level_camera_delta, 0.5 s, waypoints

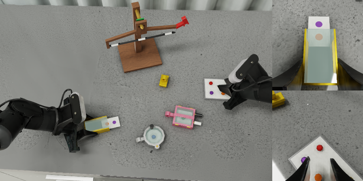R 236 661 360, -49 70 52, 71 -1 70, 24. L -165 695 251, 60 79 14, 24 -1 -97, 40. Camera 715, -4 88 47, 100 4 0

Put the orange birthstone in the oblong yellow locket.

R501542496498501500499 L500500500500500500460
